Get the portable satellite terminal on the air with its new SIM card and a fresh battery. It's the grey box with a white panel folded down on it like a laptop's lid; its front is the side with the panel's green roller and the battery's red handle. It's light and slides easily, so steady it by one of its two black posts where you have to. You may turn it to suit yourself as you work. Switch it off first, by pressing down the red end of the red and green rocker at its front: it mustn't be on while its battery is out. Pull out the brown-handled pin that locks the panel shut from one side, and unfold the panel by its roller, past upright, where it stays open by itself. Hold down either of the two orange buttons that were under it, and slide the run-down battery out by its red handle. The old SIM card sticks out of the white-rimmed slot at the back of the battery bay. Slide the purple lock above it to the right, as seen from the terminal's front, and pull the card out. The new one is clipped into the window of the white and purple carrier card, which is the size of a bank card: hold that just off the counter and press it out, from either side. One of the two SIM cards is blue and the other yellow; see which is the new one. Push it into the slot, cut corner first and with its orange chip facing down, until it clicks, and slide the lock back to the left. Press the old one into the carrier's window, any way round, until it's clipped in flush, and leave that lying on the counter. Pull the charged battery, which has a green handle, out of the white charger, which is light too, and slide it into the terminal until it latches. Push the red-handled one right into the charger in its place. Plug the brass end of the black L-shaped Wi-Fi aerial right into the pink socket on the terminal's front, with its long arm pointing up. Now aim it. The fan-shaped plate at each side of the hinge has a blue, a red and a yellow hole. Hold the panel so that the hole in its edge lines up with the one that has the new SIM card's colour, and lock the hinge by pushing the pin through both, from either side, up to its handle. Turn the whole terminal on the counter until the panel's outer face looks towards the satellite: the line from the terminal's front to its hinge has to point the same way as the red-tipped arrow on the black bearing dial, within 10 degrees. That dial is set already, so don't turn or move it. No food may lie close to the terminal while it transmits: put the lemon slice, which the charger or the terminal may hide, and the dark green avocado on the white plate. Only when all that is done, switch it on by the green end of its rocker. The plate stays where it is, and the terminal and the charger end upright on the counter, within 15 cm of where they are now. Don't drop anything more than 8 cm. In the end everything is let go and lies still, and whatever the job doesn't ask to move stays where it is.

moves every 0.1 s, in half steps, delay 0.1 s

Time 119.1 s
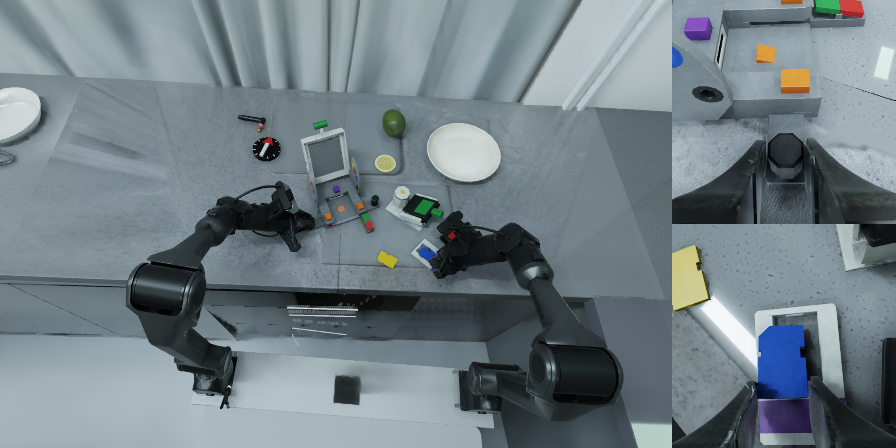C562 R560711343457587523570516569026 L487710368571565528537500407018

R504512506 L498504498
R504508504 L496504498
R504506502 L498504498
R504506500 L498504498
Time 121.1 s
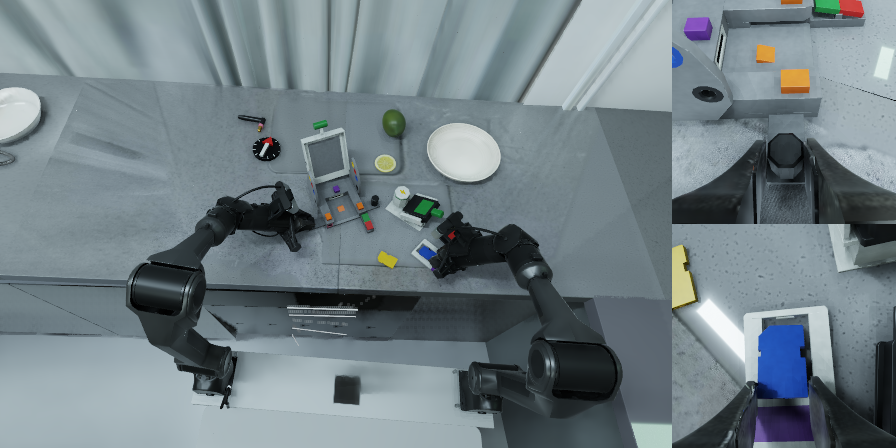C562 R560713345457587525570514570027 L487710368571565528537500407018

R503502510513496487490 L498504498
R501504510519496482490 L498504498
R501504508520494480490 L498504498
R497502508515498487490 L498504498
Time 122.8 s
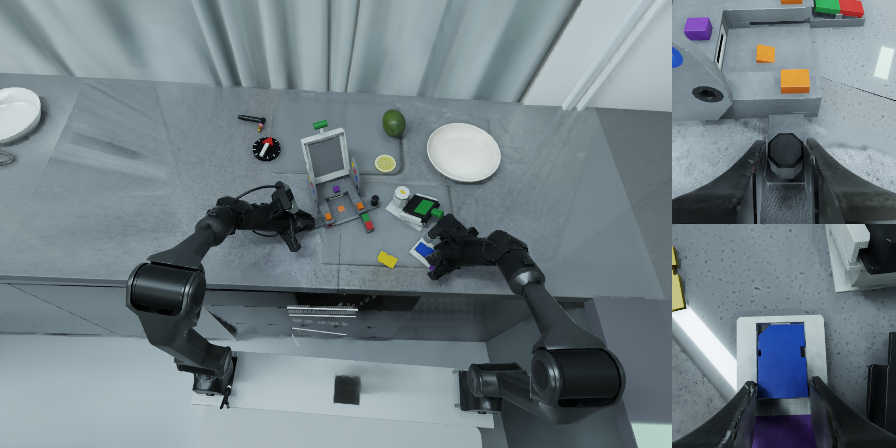C562 R559714347464587533568500573032 L487710368571565528537500407018

R493468511506500503500 L477490516500494500490
R491466511506500503500 L479490516500492500490
R485466517511498507500 L478492520500492498490
R484468523513500509500 L478492522500490498490
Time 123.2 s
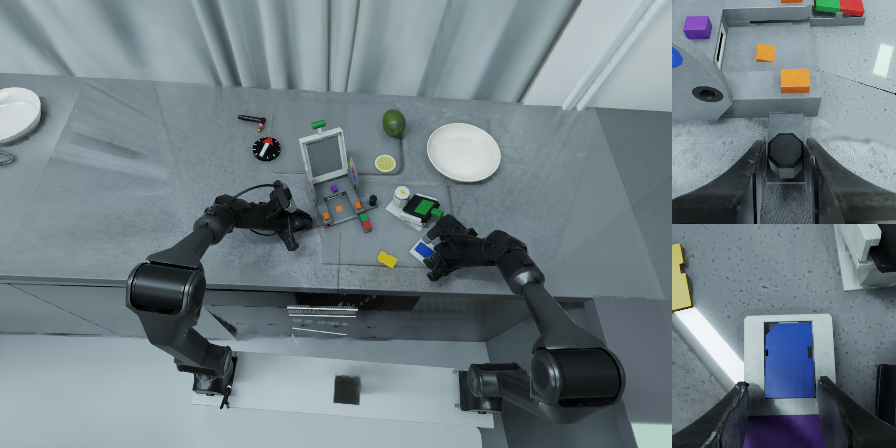C562 R558714346463587532568502574036 L485710368571565527536500407018

R482468528515498509500 L476494522502490498490
R484470527515500509500 L478494522500490498490
R490472525512500505500 L478496522502490498490
R494474523512502503500 L476500524502488498490
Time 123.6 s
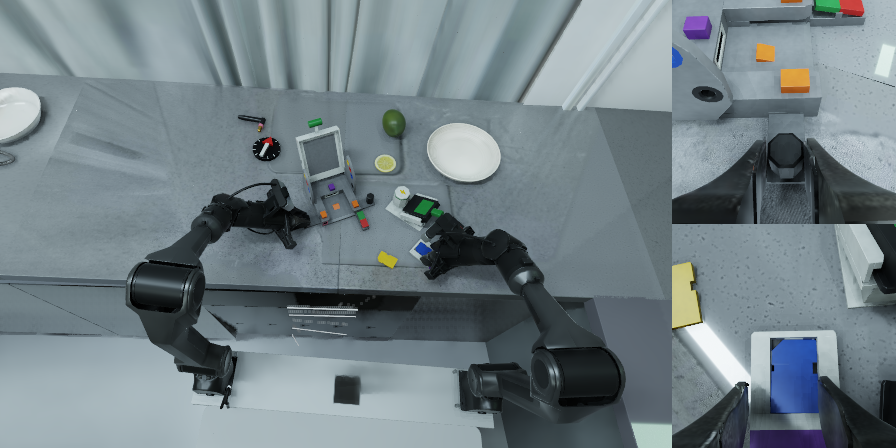C562 R556713347460585533567503574036 L484710370570565528537500407018

R496476520510502503500 L476502524500488498490
R498476520510502503500 L476502522500488500490
R498476518508502503500 L480502520500490500490
R499480516508502501500 L482502520500490500490
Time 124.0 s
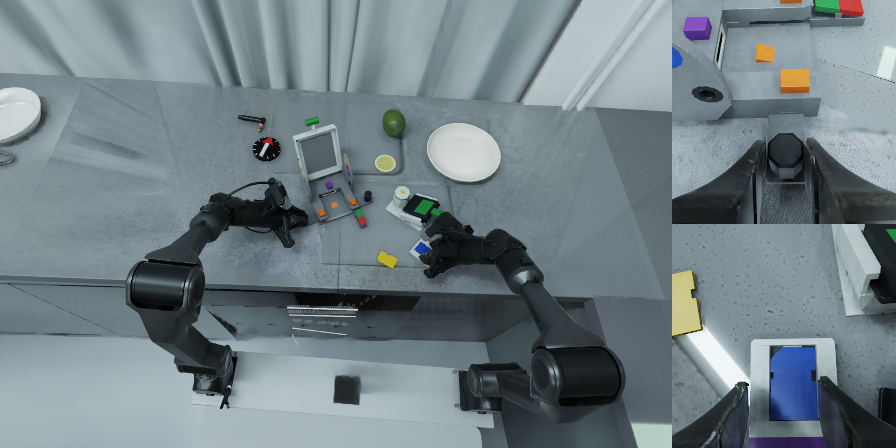C562 R555712348459584534567502574036 L483710371570565529538500408018

R501486512506502501500 L481502518500490500490
R501492506 L481502518500490500490
R500494502 L481502518500490500490
R502496502 L483502517500490500490
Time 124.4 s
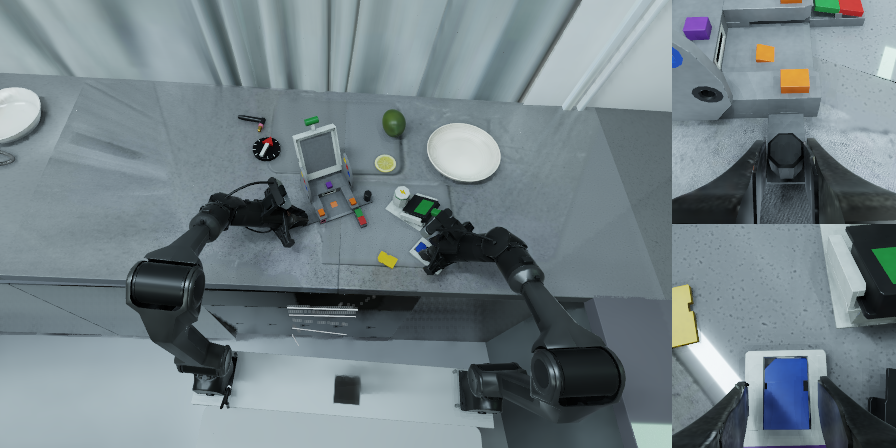C562 R555711350459583536567501574036 L482710371570565529538500408018

R502496502 L483502517500490500490
L483502517500490500490
L483502517500490500490
L483502517500490500490
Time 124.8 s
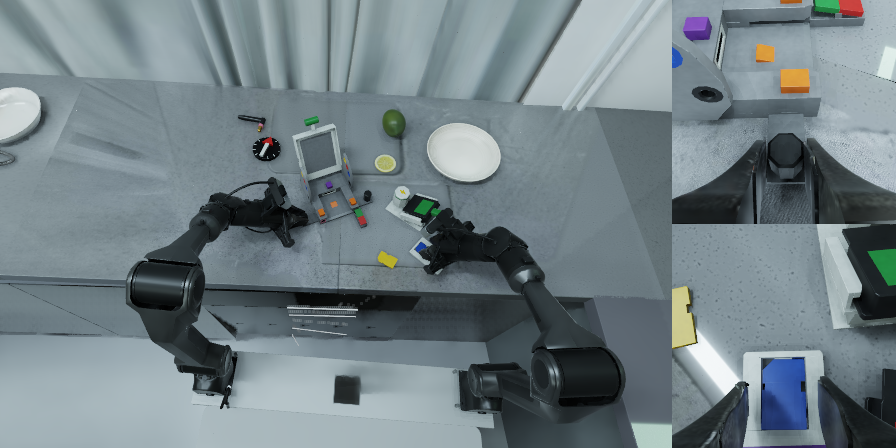C562 R555710350459583537567501574036 L482710371570565529538500408018

L481502518500490500490
L481502518500490500490
R502502498500500500480 L478502522500488500490
R504506496500500500480 L474502526500486500490
R503510494500500500479 L470502529500484500490
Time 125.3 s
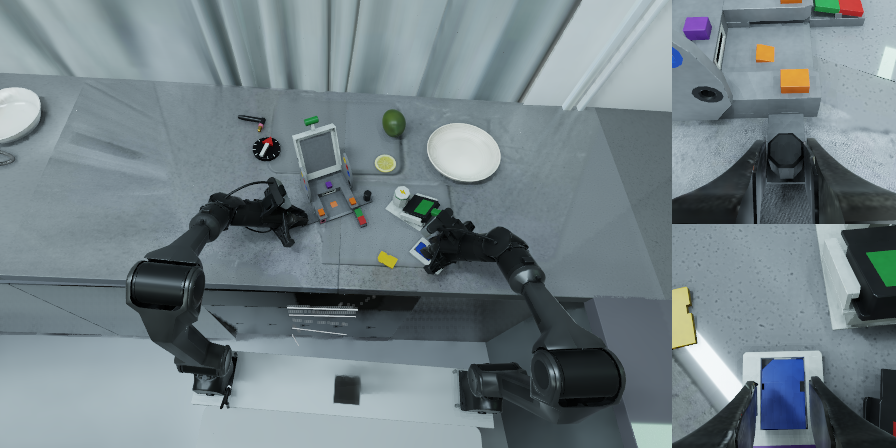C562 R556710350459583538567500574022 L482710371570565529539500408018

R503516494498500500488 L468502531500484500490
R501520494 L472502526500486500490
R501524494 L476502522500486500490
R501524494 L480502520500488500490
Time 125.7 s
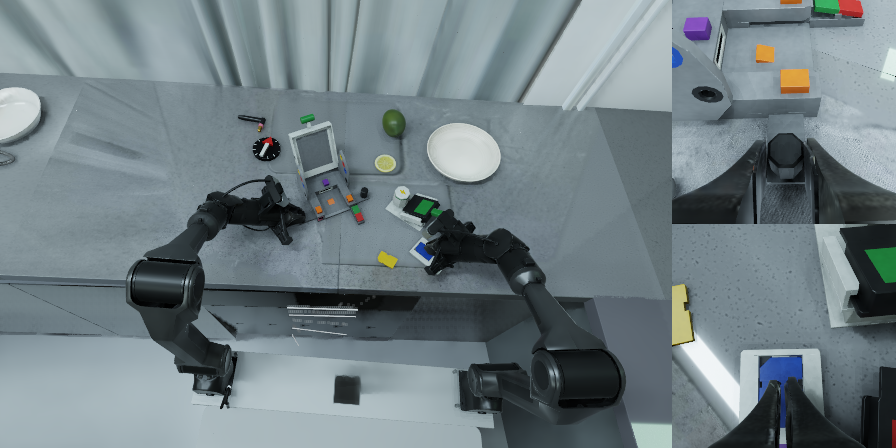C562 R556711350458582539567499574002 L481710372570565531540500408018

R501528494 L479502518500488500490
R500530496 L481502518500488500490
R499532494 L481502518500488500490
R499526494 L479502518500488500490
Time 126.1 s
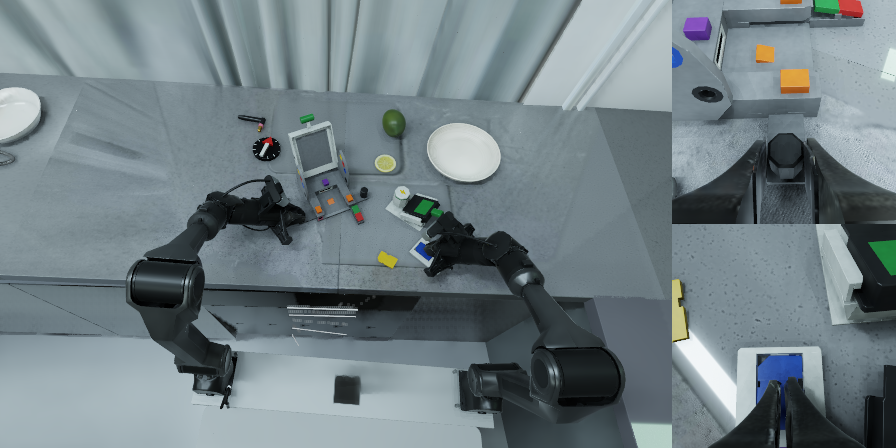C562 R556713350458582539567499574002 L481710372570565531540500408018

R499520494 L479502518500488500490
R499516492 L481502518500488500490
R499516492 L481502518500488500490
R499516492 L481502518500488500490
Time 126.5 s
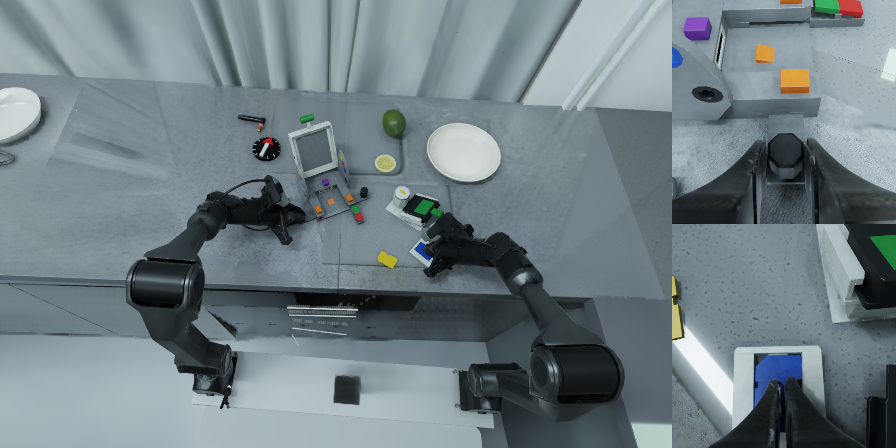C562 R556714350459582540567498574002 L481710373570565531540500408018

R499516492 L479502518500488500490
R499512492 L481502518500488500490
R499512492 L481502518500488500490
R499510494 L481502518500488500490
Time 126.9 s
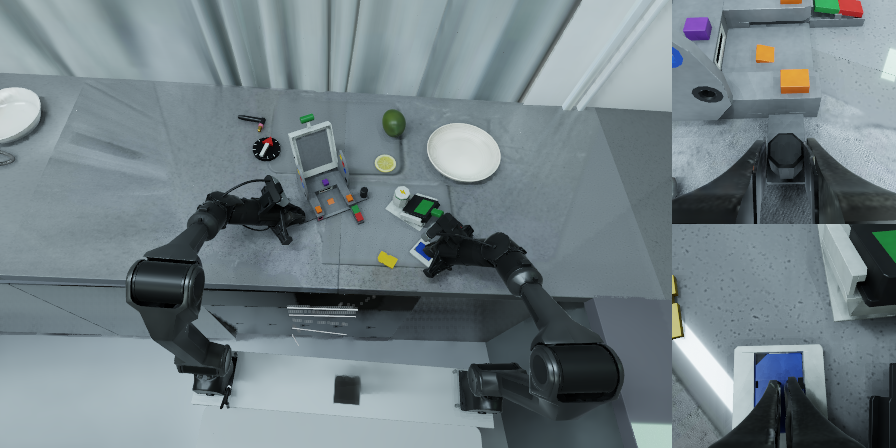C562 R556714350458582539568499574002 L481710373570565531540500408018

R500506496 L479502518500488500490
R500506496 L481502518500488500490
R500504496 L481502518500488500490
R500504496 L481502518500488500490
R500504496 L479502518500488500490
R500504496 L479502518500488500490
R500504496 L481502518500488500490
R500504498 L481502518500488500490
R500504498 L481502518500488500490
R500490496 L485502513500492500490
R500476496 L491502507500494500490
R498460498 L496502502500496500490
R498448498502496500500 L500502500500498500490
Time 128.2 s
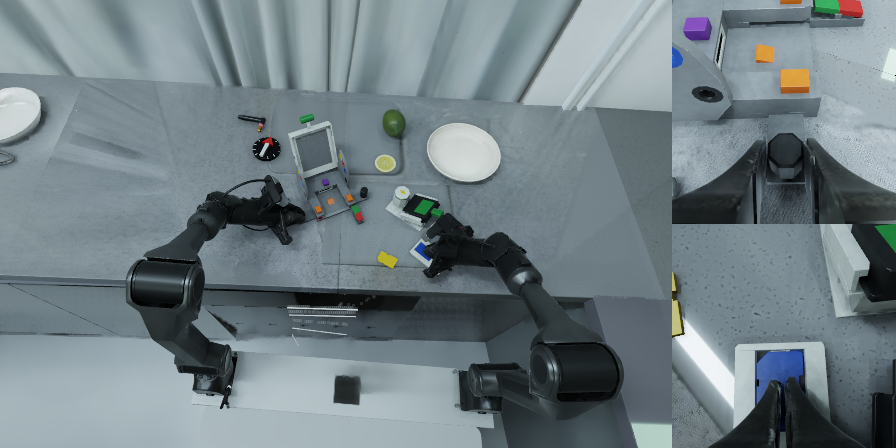C562 R556715350459583538568500573002 L481710373570565531540500409018

R475432494508488503515
R453420492517482509515 L496502502
R457432496517486509508 L496502502
R449452492517482513518 L496502502
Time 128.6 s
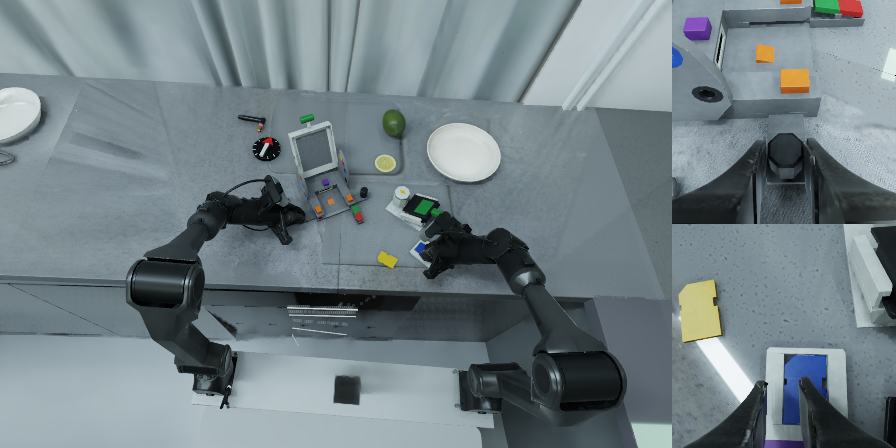C562 R553709346455583533562503578016 L481710373570565531540500409018

R445468493517480515518 L496502502
R441474491517478517509 L496502502
R451484494517484515514 L496502502
R462490501515490511514 L496504502
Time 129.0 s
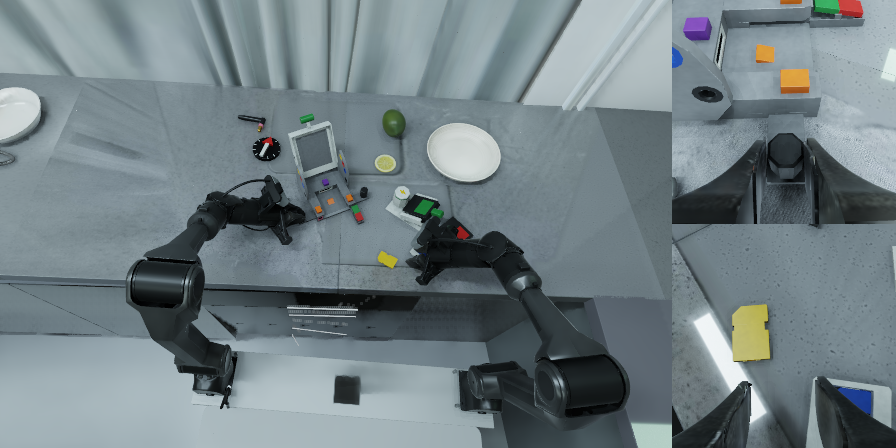C562 R546708344448580530554504584034 L481710373570565531540500409018

R470494505515494509507 L496502502
R474492506513494509500 L496502502
R478492506511496509500 L496504502
R480492506509496507500 L496502502
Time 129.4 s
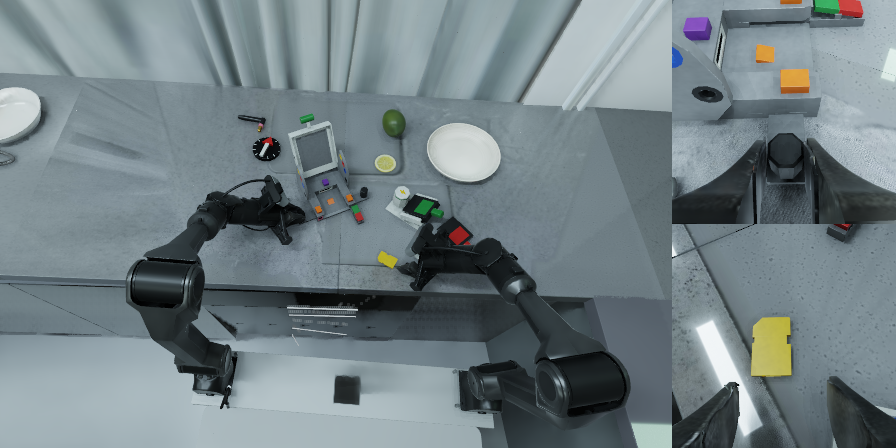C562 R541709342443576531549502587047 L481710373570565531540500409018

R480492506509496507500 L496502502
R480492506509496507500 L496504502
R482490505507498507500 L496502502
R486486505506498505500 L496502502
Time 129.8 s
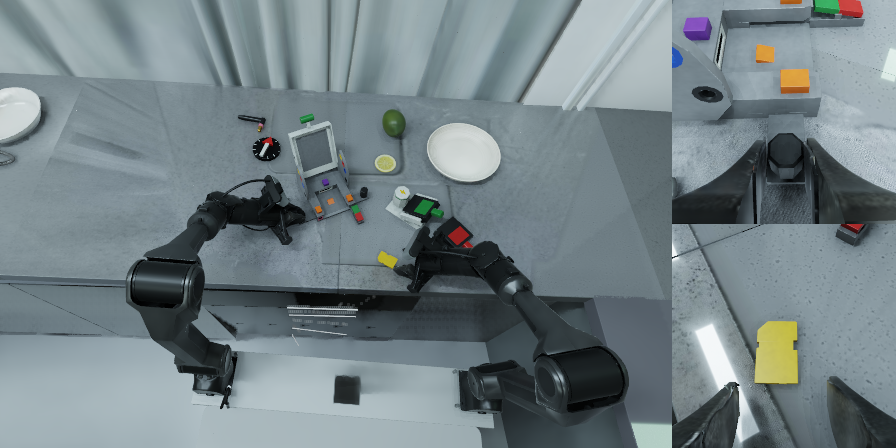C562 R539712342441574531547500588047 L481710373570565531540500409018

R489482507504500506500 L496502502
R491480507504500506500 L496502502
R491480507504500506500 L496504502
R491480507504500506500 L496502502
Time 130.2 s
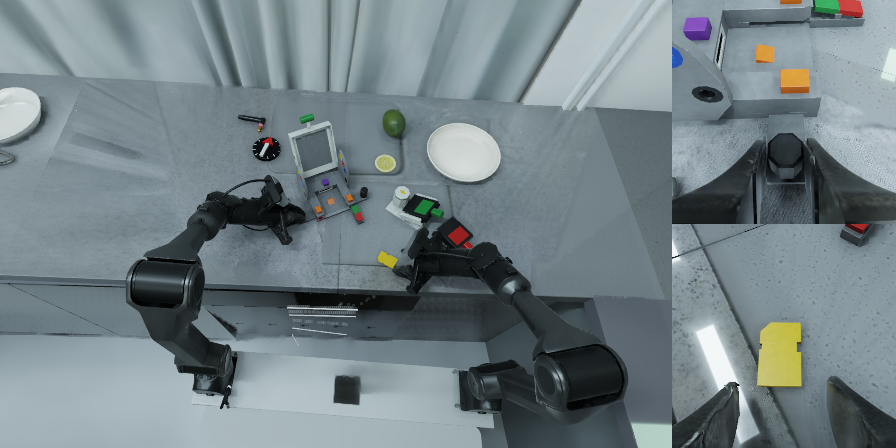C562 R539712342440574531546500589047 L481710373570565531540500409018

R493480507504500504500 L496502502
R493482507504500504500 L496502502
R495484506 L496502502
R496486504 L496504502
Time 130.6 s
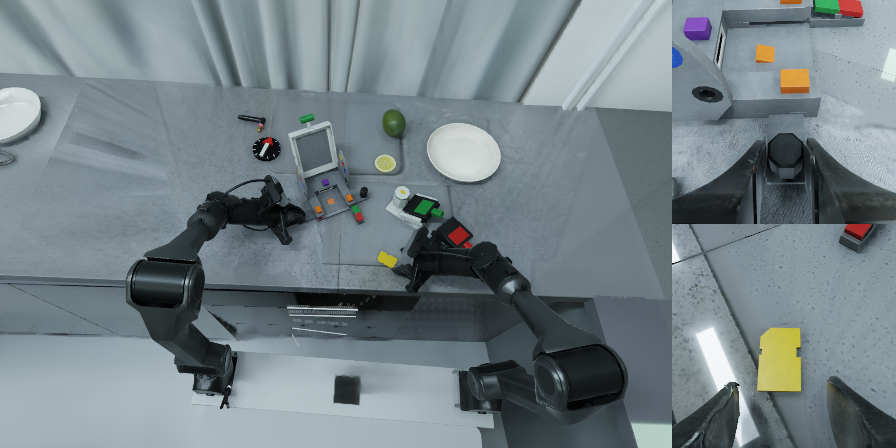C562 R538711342440573532546500589047 L481710373570565531540500409018

R498490502 L496504502
R498494500 L496502502
R498496498 L496502502
L496502502
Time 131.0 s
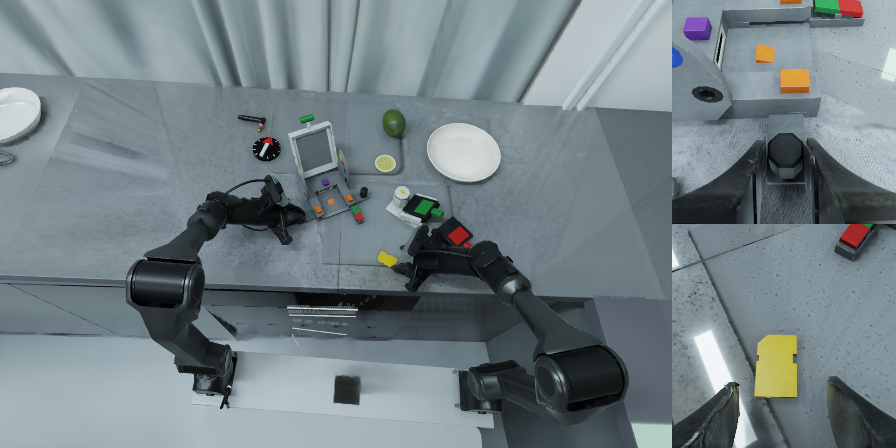C562 R538710343439572533547499588047 L481710373570565531540500409018

L496502502
L496502502
L496502502
R511502489500504500500 L496502502
R524504480500510500500 L496504502
R513510487500510500500 L496502502
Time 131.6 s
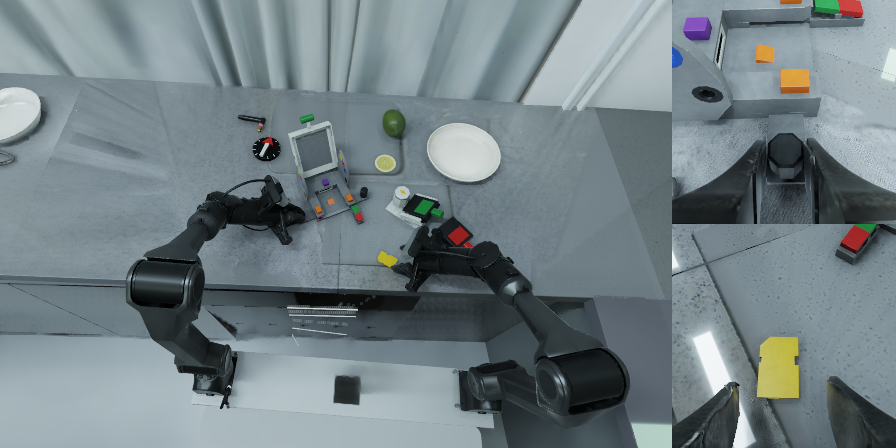C562 R538710343439572533546499589047 L481710373570565531540500409018

R498514498498508500500 L496502502
R487518511498506500500 L496502502
R487522515498506498500 L496502502
R491524513496504498500 L496502502
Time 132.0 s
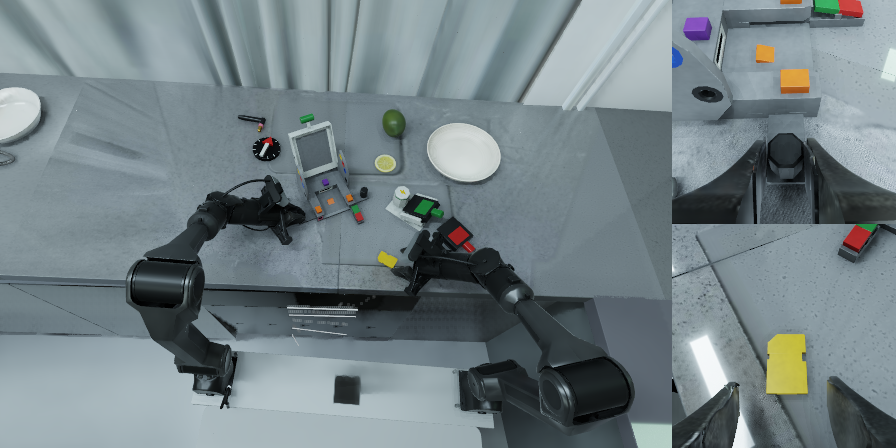C562 R537710341439571535548498587047 L481710373570565531540500409018

R497526510 L496502502
R501526508 L496502502
R502528506 L496502502
R504532504 L496502502
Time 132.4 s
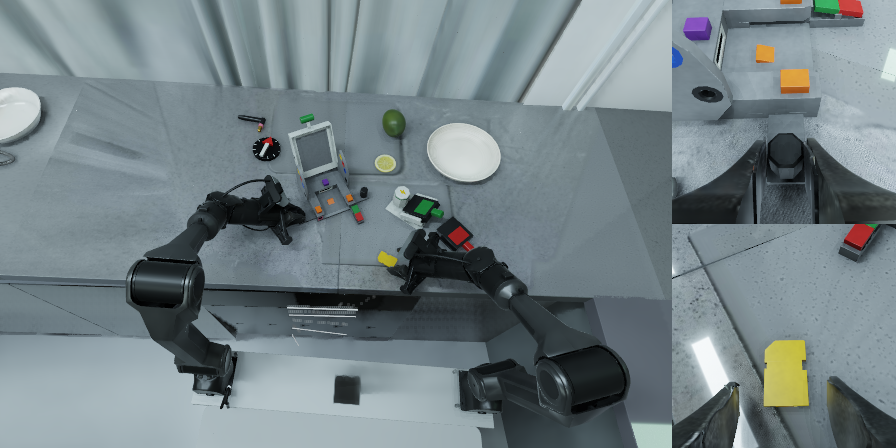C562 R536712342439571535549499587047 L481710373570565531540500409018

R506530499 L496502502
R506524499 L496502502
R506518498 L496502502
R506516498 L496502502
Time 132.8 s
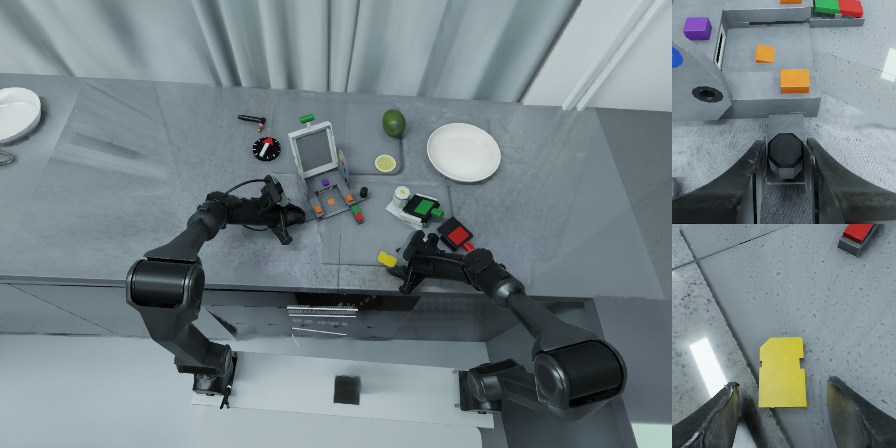C562 R536714343439571536550499587047 L481710373570565531540500409018

R506516498 L496502502
R506516498 L496502502
R504512498 L496502502
R504508498 L496502502
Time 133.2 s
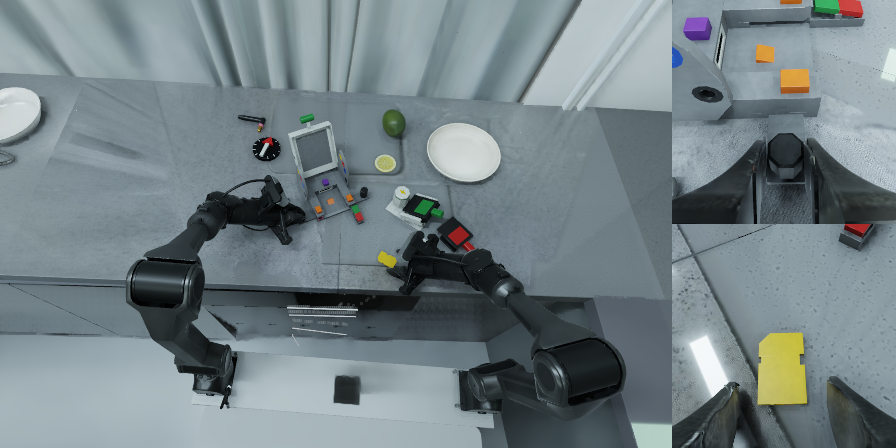C562 R536715343440572535550499587047 L481710373570565531540500409018

R502504500 L496502502
L496502502
L496502502
R502502500500500500472 L496502502
R502502500500500500472 L496502502
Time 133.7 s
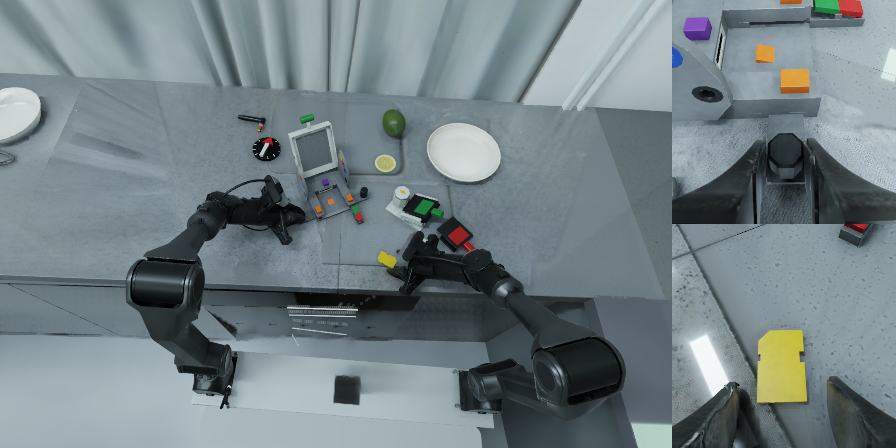C562 R536715343440572535550499587041 L481710373570565531540500409018

R502502500500500498485 L496502502
R502502500500500498493 L496502502
R502502500500502500493 L496502502
R502502500500500500493 L496502502
L496502502
L496502502
L496502502
L496504502
L496502502
L496502502
L496502502
L496502502
R500486498500500498473 L496502502
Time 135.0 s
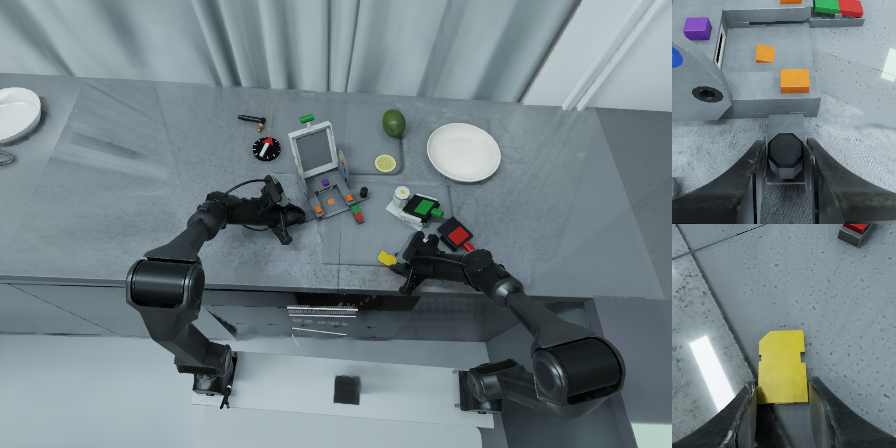C562 R536715343440571536550499587027 L481710373570565531540500409018

R500470498 L496502502
R493446507500508500490 L496502502
R481424514502512502490 L496502502
R455404536504526506490 L496502502
